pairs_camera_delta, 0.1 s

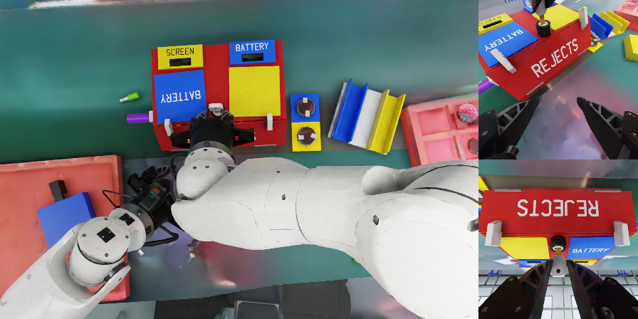R -46 -96 717, 1 -59 81, -100 5 5, 25. L -118 46 783, 44 -40 81, 76 64 -10, 67. Camera 868, -5 -9 -99

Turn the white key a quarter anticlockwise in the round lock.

R: position x=+0 y=+0 z=+5 rotation rx=-0.1 ry=+0.0 rz=+0.0 grip=-14 | L: position x=+0 y=+0 z=+0 grip=+1
